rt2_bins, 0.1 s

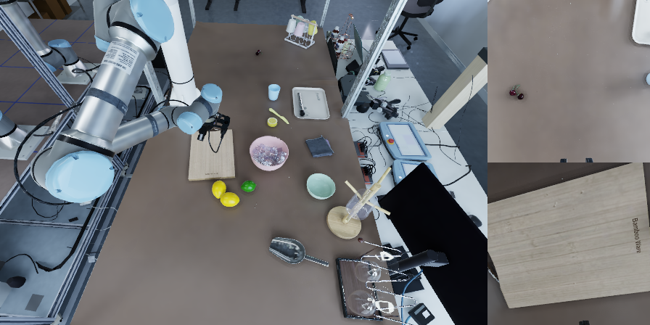R 176 -428 198, -29 14 -95, -11 -99 -11, 0. L 465 441 517, -8 3 -100, 9 -100 -3, 21. Camera 421 -1127 1002, -4 57 -82, 100 7 0

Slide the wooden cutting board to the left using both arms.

0 115 119 108 128 130 136 255 128 128 128 128 128 128 198
